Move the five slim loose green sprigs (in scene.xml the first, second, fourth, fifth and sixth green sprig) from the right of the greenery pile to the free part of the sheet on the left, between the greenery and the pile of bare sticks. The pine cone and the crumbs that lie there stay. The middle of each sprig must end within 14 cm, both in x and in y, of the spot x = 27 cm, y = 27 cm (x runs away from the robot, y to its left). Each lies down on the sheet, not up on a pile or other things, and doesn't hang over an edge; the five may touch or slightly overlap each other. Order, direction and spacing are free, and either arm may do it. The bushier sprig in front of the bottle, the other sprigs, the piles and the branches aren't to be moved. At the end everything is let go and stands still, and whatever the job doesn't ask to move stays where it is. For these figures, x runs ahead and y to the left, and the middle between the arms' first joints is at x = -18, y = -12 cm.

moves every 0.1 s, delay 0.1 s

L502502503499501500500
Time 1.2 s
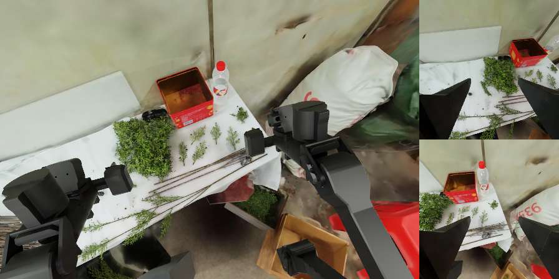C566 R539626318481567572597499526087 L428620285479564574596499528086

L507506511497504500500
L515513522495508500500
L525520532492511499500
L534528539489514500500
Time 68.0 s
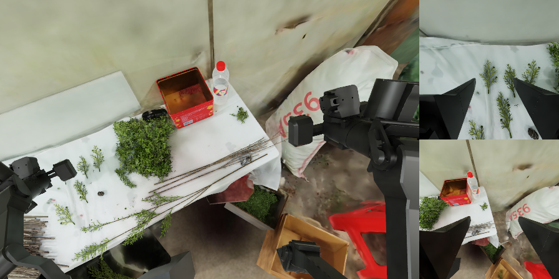C566 R560610318480567572597501526087 L362672296473579555589499546069

done
